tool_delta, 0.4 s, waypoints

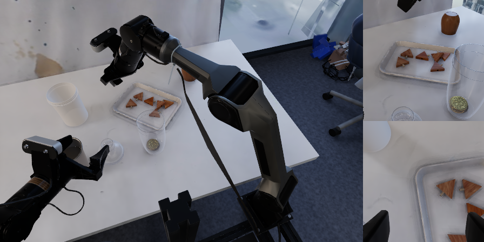R -183 491 531, -39 87 31, 61 -1 79, 60. L -234 498 289, 29 34 89, 96 -3 -29, 99. Camera 718, 0 81 59, 100 0 0

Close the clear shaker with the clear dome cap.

R500500500500500500501 L496452463520500498501
